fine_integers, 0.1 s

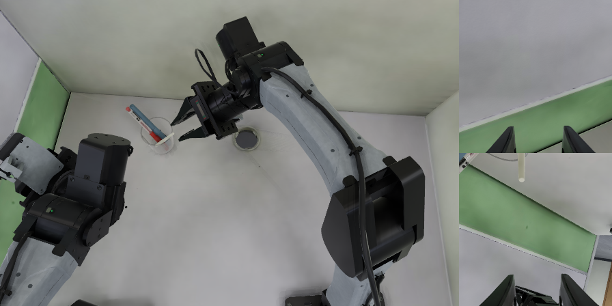R 339 50 202, -13 80 -59, -86 -39 -33, 29. L 266 302 245, 49 83 -26, 86 -51 -1, 30. Camera 63 -19 765, 37 -2 -93, -7 -100 0
33856,5041,20174,-20275,10812,7124,2875,26637,30196,24513,-18261,-10349,-13938,2994

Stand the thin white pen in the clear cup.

33825,5028,20150,-20302,10824,7137,2974,26645,30176,24514,-18265,-10347,-13947,3030
